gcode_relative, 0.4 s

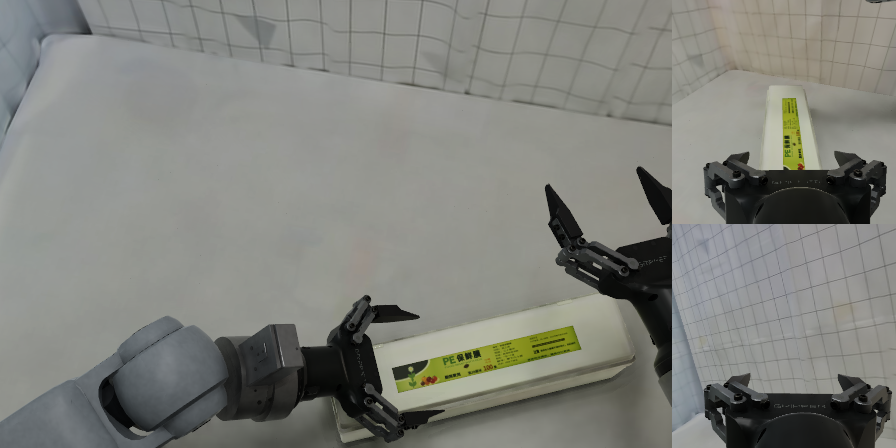R 452 -208 298, 87 49 -7, 46 -85 -26, 102. L 298 -97 119, 33 -80 -51, -92 -39 0, 102. Camera 67 -35 990, 39 7 -92, 18 -98 0

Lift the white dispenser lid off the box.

T2 G91 G1 X5.9 Y-11.9 Z-20.5 A0.7 B0.3 C-0.3 S101.8
